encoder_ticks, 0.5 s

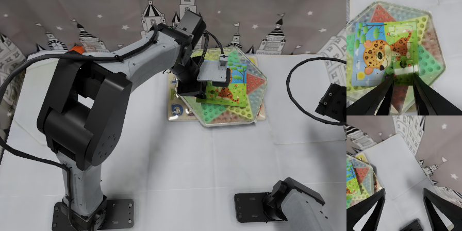R joints -33 56 50 -54 -1 -2, 206 -361 170, 43 -26 -86, -51 -86 0, 75. L joints -33 116 83 -43 27 62, 319 -69 63, -6 -50 -87, -99 15 -2, 38. Camera 10 38 684, 35 -3 -94, -4 -100 1
1675,2680,2619,1432,2037,2023,75,1669,3370,2998,1561,2350,2758,38

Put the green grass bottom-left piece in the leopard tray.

1675,2680,2619,1432,2037,2023,75,1668,3372,2992,1567,2350,2753,34
